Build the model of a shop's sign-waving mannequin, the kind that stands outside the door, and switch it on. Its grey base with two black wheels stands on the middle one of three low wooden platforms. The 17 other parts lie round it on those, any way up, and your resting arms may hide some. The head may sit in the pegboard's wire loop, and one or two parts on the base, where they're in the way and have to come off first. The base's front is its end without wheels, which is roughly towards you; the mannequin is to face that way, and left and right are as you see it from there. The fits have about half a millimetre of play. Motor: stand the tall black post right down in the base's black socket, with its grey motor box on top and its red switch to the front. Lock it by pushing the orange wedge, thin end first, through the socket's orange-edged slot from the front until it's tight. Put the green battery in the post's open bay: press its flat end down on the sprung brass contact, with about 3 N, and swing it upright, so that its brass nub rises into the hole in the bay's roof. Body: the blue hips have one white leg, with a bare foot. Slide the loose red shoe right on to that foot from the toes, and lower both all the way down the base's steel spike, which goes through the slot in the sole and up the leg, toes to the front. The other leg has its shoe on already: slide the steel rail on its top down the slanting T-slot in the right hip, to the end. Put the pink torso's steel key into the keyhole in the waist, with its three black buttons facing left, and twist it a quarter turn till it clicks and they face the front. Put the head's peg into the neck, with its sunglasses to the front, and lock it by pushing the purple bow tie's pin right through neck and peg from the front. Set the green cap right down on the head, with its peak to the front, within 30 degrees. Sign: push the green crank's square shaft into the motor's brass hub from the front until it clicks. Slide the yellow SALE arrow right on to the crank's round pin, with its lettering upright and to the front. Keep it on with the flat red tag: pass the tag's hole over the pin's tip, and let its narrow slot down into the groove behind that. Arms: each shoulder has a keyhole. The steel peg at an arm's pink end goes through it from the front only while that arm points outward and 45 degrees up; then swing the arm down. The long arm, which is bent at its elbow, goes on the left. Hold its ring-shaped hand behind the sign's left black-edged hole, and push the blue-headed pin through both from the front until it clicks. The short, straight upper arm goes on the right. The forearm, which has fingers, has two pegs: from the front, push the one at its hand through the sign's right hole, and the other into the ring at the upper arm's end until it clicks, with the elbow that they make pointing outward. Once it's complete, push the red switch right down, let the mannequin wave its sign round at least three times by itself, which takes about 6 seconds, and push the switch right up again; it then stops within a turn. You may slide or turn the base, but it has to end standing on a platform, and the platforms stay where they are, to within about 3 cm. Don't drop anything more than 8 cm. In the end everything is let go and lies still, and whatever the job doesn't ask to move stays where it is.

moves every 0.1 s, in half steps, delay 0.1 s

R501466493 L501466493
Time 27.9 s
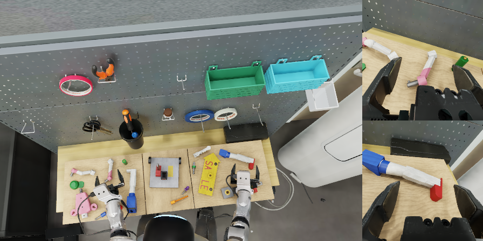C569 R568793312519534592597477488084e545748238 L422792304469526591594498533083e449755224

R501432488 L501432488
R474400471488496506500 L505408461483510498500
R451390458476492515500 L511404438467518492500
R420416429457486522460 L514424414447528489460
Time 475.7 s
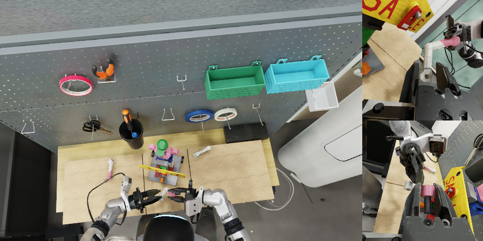C569 R487758278404527510497455589019e550748232 L481771280596498529521437425026e425743233

L498496505
L498496505
L497498504
hold
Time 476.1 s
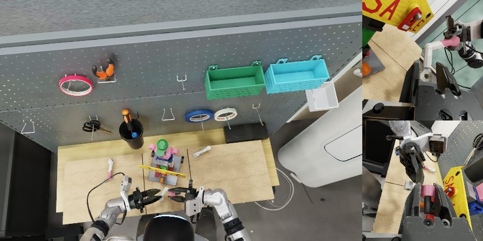C569 R487758278404527511497454589019e550748232 L481770280596498529521438425026e425743233

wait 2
L513500504
L524498508
L529498508
L528500501
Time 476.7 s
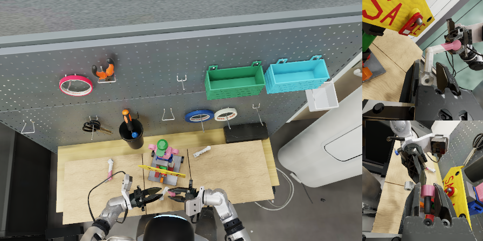C569 R487758278404527511497454589019e550748232 L483769282595497530522438425026e426744234

L525502501
L524502499
L517502498
L517502498
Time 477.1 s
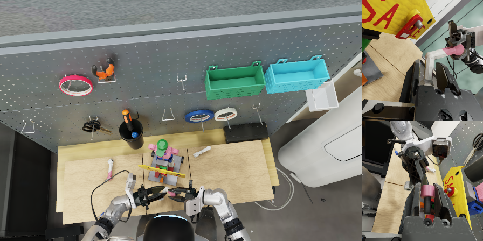C569 R487758278404527511497454589018e550748232 L486769283595497530522437425026e427745235

L520500499
L520500499
L514500497
L510502497
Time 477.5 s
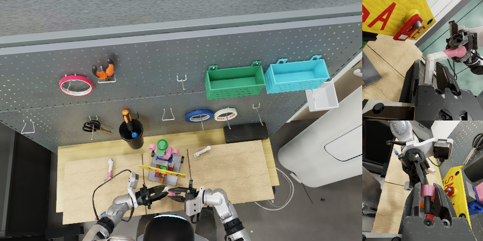C569 R487758278404526511498454589018e550748232 L488769284595497530522437425026e427745235

L507500496
L507500496
L507502496
L507500496
L507500496
L505500497
L505500497
L505500497
L504500495
L505500497
L505500497
L504500498
L504502498
L504502498
L504500498
L504500498
L504500498
L504502495
L504504495
L504504495498502501473
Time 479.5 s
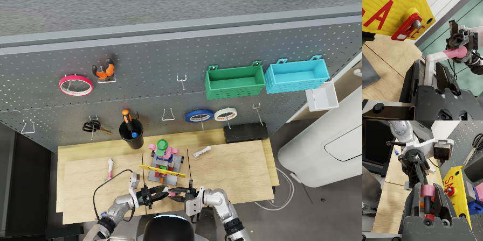C569 R487758278404527511497454589019e550748232 L489769283596497530521437425026e427745235

L503504496498502501473
L500502500498500501485
L501500497500500500487
L501500497500500500487
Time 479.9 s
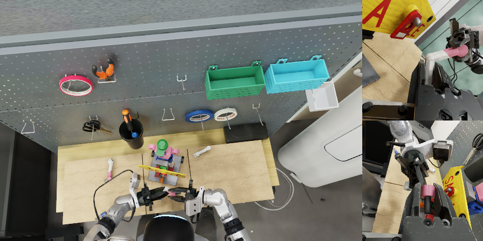C569 R487758278404527511497454589018e550748232 L489770283596498529522437425013e428745235

L501500497500500500487
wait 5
R500500500500502500514
R500500500500502500512
R501500502500502500510
